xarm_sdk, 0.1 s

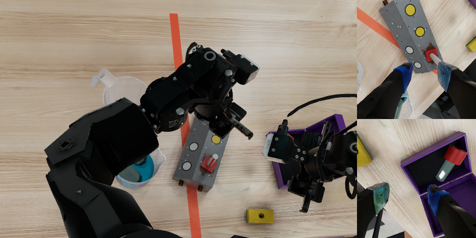R 208 -186 98, 15 -4 -99, 91 -39 16, 44. L 289 -19 147, 1 -29 -96, -74 -64 19, 30. Camera 1 202 865, 37 -20 -91, -8 -98 18
right.set_servo_cartesian([207.8, -185.9, 97.9, 170.9, -1.4, 67.0])
right.set_gripper_position(411)
left.set_servo_cartesian([289.3, -19.3, 147.4, 168.6, -12.9, -46.7])
left.set_gripper_position(279)

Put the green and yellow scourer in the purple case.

right.set_servo_cartesian([188.8, -164.0, 98.6, 172.7, -1.1, 71.6])
right.set_gripper_position(427)
left.set_servo_cartesian([290.2, -18.6, 147.3, 168.3, -12.8, -47.0])
left.set_gripper_position(282)
